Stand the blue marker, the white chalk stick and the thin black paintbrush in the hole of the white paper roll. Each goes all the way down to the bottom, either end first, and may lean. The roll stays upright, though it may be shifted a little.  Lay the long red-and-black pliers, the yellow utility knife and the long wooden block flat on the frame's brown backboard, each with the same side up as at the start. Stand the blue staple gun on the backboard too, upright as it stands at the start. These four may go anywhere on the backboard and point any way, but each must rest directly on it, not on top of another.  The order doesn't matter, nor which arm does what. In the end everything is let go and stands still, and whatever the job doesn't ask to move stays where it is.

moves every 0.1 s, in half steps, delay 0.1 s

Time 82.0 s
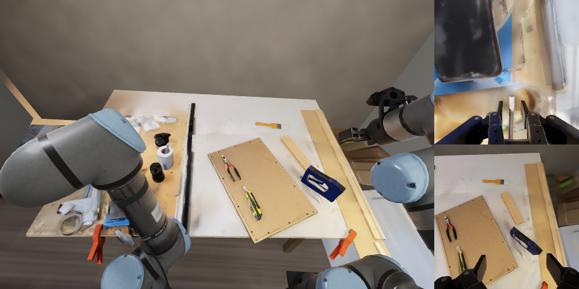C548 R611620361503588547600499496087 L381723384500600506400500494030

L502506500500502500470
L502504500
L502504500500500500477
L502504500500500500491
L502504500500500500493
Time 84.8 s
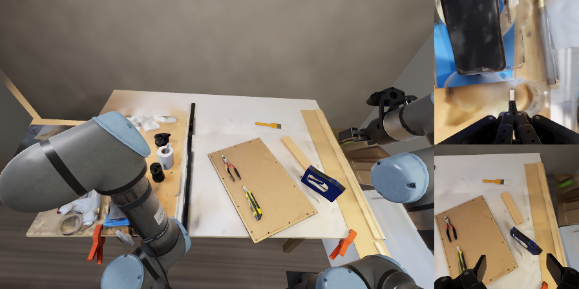C548 R611620361503588547600499496087 L382716384503600504400503492000

hold
L500506500500500500526
L500512500502500502526
L500518500502502502526
L500520500502502502526
L500522500502502502519
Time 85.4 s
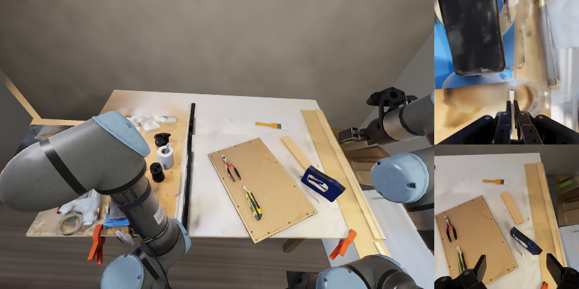C548 R611620361503588547600499496087 L382717384502600504400502493014

L500520500502502502505
L500518500
L500518500502502502500
L500516500
L500514500
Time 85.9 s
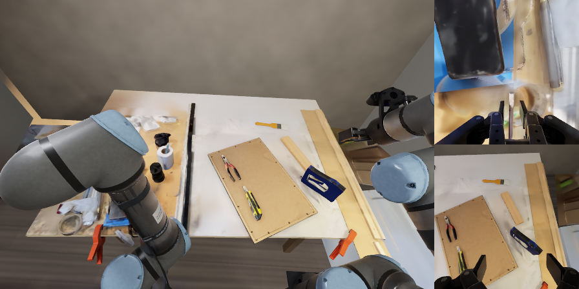C548 R611620361503588547600499496087 L381720384501600505400501494026

L502512500502500502500
L502512500
L502510502
L502510502502500502500
L500508502
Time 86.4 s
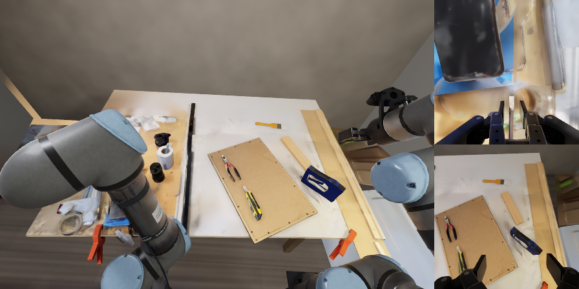C548 R611620361503588547600499496087 L381722384500600506400500494026

L500508500
L500508500
L500506500
L500506500
L500506500
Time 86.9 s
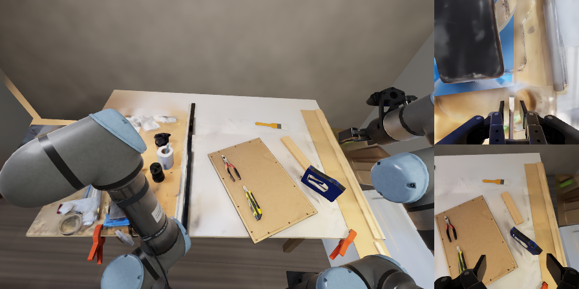C548 R611620361503588547600499496087 L381723384499600506400500494026

L500508500
L502508500
L502508500
L500506500
L502506500
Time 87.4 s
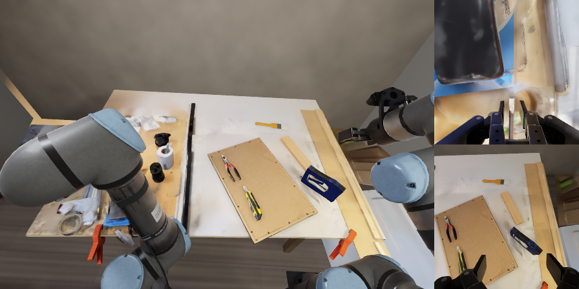C548 R611620361503588547600499496087 L381724384499600507400500494026

L500500500
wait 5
L500498500500500500474
L500498500500500500474
L500498500500500500474
hold
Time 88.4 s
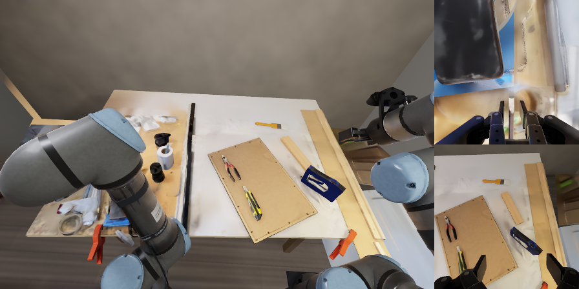C548 R611620361503588547600499496087 L381724384499600507400500494023

L500500500500500500481
L500500500500500500493
L500500500500500500493
L500500500500500500493
L500494500
L500488500
L500476500
L500464502498498498493
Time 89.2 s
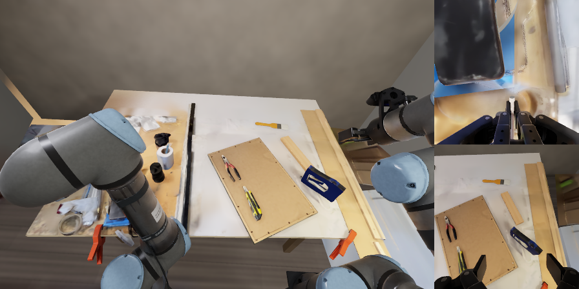C548 R611620361503588547600499496087 L382724384500600506400500494008

L497454504498496498493
L497450504499494496493
L498448502497494495493
L498452502499494496493
L498454502492486489493
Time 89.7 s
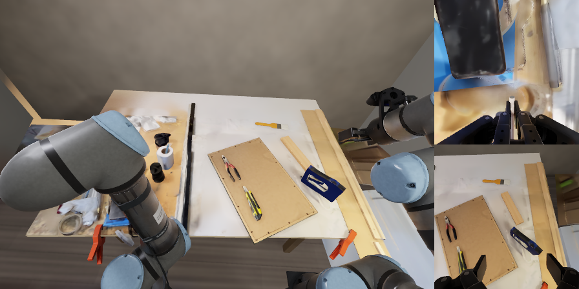C548 R611620361503588547600499496087 L382718384501600505400502492008

L500454502486478484493
L500454502481470477493
L502452500478466472493
L502452500476462470493
L502454498477462468493
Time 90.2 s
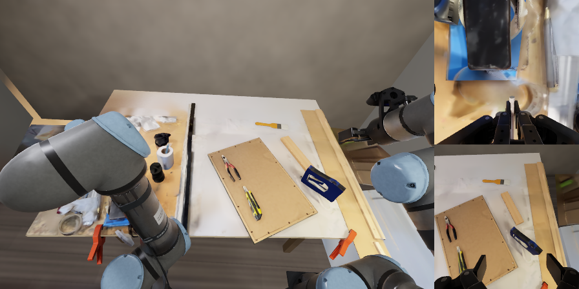C548 R611620361503588547600499496087 L382711384510599498402510481008

L502454500475460468493
L502454500475460468493
L500464500482470475493
L500474500486480484493
L500484500493488491493
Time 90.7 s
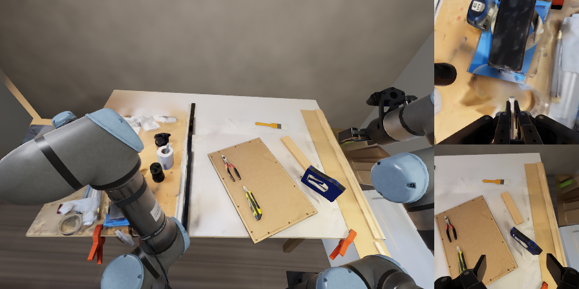C548 R611620361503588547600499496087 L382705383527596489411521461008

L500490502497494495493
L498494502
L498496502
hold
hold
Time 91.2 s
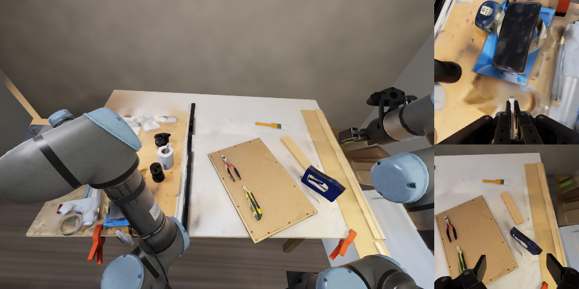C548 R611620361503588547600499496087 L382704383530595488413523457008

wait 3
L510500504500498498493
L537494512498488488493
L576482522496474475493
L624464536490458458493
L666440550483442443493
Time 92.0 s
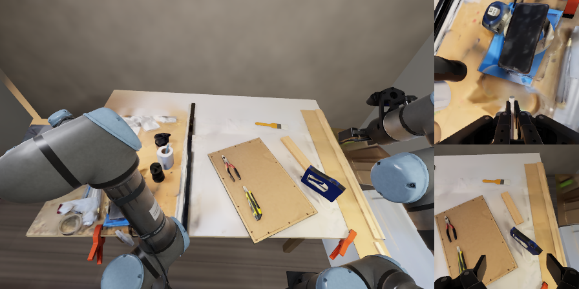C548 R611620361503588547600499496087 L386703384535593490416526452008

L699412563473426429493
L719382575462414417493
L673400561466432434493
L672380567457428428493
L666362577447424425493
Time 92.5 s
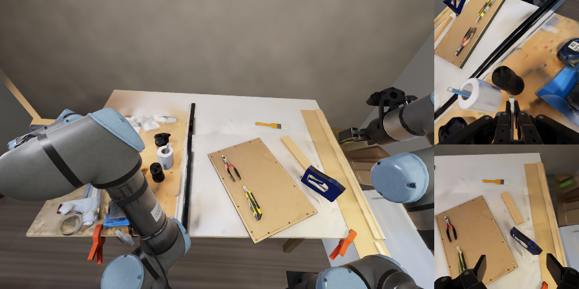C548 R611620361503588547600499496087 L413690393567574498452542423008

L664342588436418417493
L655330597426416414493
L632332600422420415493
L607348596425428423493
L578374583433442435493
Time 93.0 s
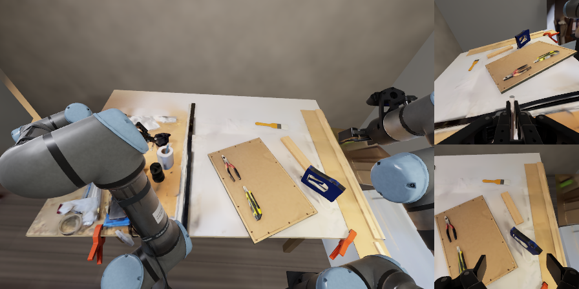C548 R611620361503588547600499496087 L437668406590541512503522403008

L553408565449458452493
L532440541466472468493
L518466525481484481493
L510482512489492490493
L505492505497496495493
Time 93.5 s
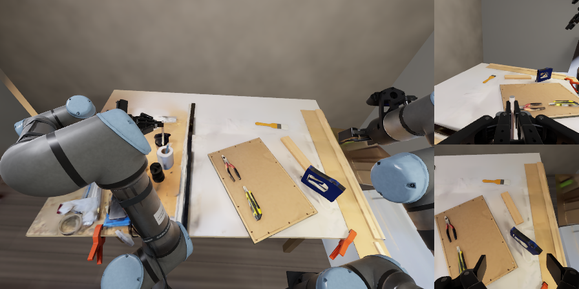C548 R611620361503588547600499496087 L445655415594523525527494404008

L504496503
L504498501
hold
hold
hold
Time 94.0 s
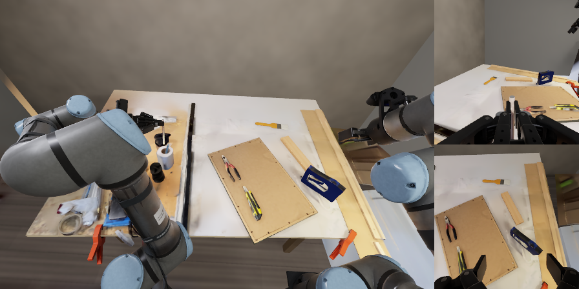C548 R611620361503588547600499496087 L445654416594522526528493404008

hold
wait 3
L498512500
L498524500
L498536500
L498544500
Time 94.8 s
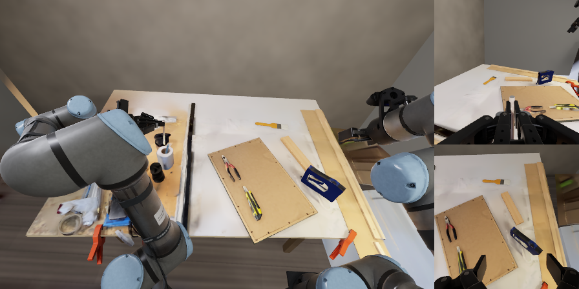C548 R611620361503588547600499496087 L446655415594522526528493404008

L496550501
L496552501
L496552501
L496546499
L496546499
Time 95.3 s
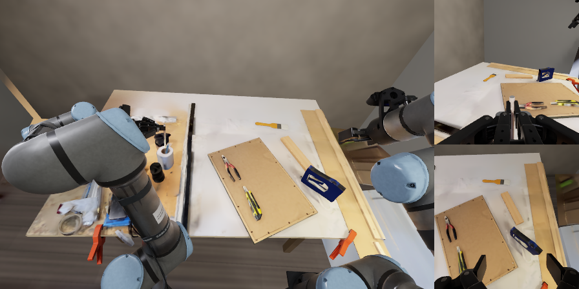C548 R611620361503588547600499496087 L445661415594522525528493404008

L496548499
L496550499
L494552499
L494552499
L494552497
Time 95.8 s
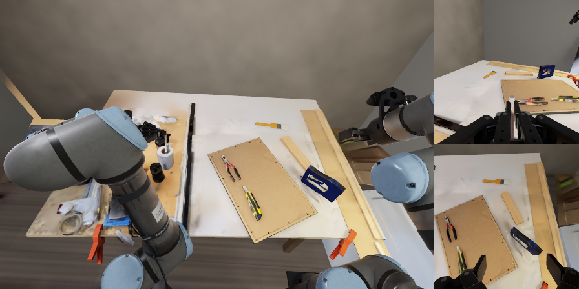C548 R611620361503588547600499496087 L445668415594522525528493404008

L494552497
L494546497
L494546497
L494546497
L492548497
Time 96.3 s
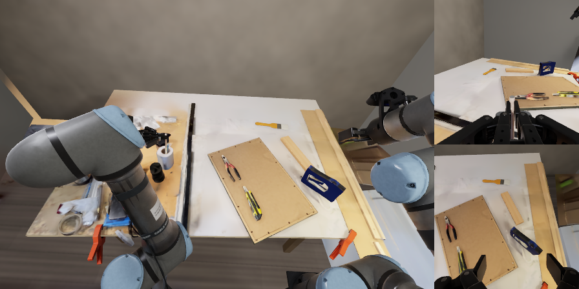C548 R611620361503588547600499496087 L445675415594523525528493404008

L493550495
L493550495
L493550495
L492546497
L494542497
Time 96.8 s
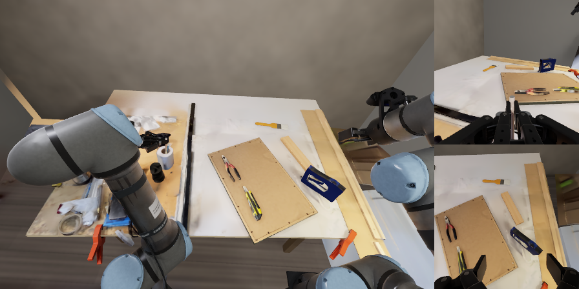C548 R611620361503588547600499496087 L444682414594523525528493404008

L494536497
L494530497
L496524497
L496518499498500500538
L496512499498500500538
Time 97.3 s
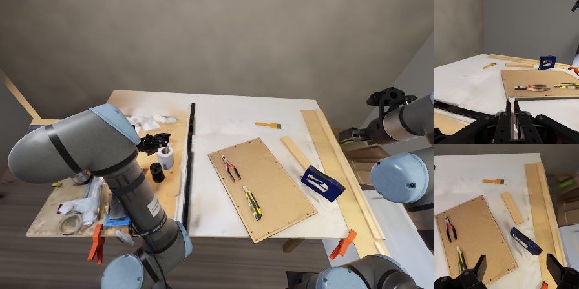C548 R611620361503588547600499496087 L444687413594523525528493404008

L496508499498500500538
L498504500498500500538
L498504500498500500533
L498502502500500500518
L498502502500500500505
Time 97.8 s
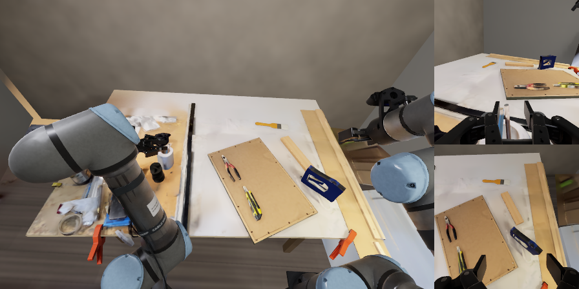C548 R611620361503588547600499496087 L444688413594523525527493404043

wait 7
L496488497
L492478497
L486466496
L483458495
L483454495
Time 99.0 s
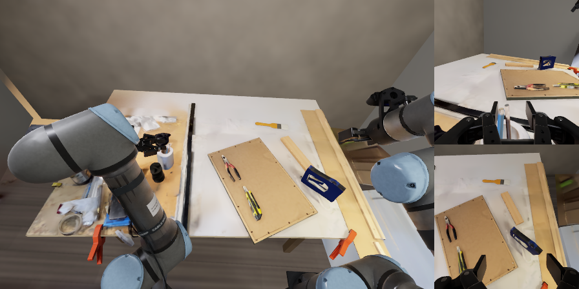C548 R611620361503588547600499496087 L442686413594523525527492404046

L486464496
L490474496
L494484497
L496490497
L498494500
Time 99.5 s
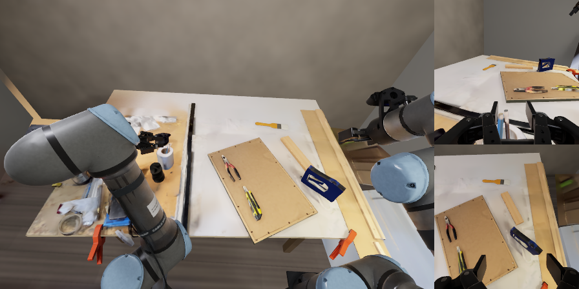C548 R611620361503588547600499496087 L440682413594523525527492404046

hold
hold
hold
hold
hold
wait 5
